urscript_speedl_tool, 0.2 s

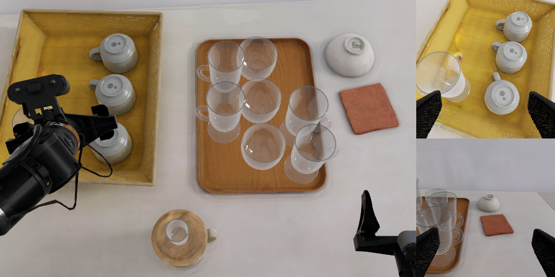R 295 661 181, 2 21 98, 100 -3 -1, 100. L -238 658 314, -18 77 61, 96 1 26, 93. Camera 863, -1 92 40, 100 1 0

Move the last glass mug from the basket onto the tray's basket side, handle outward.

speedl(in_tool([0.000, 0.000, 0.000, 0.00, 0.00, 0.00]), a=5) # right
rq_move(0) # right
speedl(in_tool([-0.003, -0.085, 0.009, 0.04, -0.01, -0.06]), a=5) # left
rq_move(17) # left
